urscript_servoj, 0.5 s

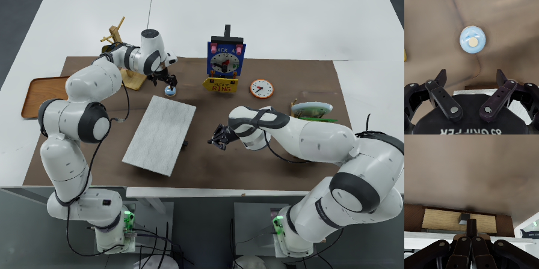R joints 49 -9 -7 -150 80 150 63, 319 -29 86, -1 70 -71, -100 -1 0, 1. L joints -7 23 -21 -98 7 120 -6, 620 210 94, -2 -2 -100, -30 -95 3, 88. Camera -168 -4 1145, 44 1 -90, 2 -100 0
servoj([0.8575, -0.1620, -0.1237, -2.6217, 1.3929, 2.6107, 1.1028]) # right
rq_move(253) # right
servoj([-0.1275, 0.3989, -0.3597, -1.7100, 0.1221, 2.0954, -0.1060]) # left
rq_move(1) # left

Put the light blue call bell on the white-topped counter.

servoj([0.8592, -0.1804, -0.1268, -2.6328, 1.3907, 2.6085, 1.1019]) # right
rq_move(255) # right
servoj([-0.1800, 0.5632, -0.3450, -1.5262, 0.2031, 2.0775, -0.0634]) # left
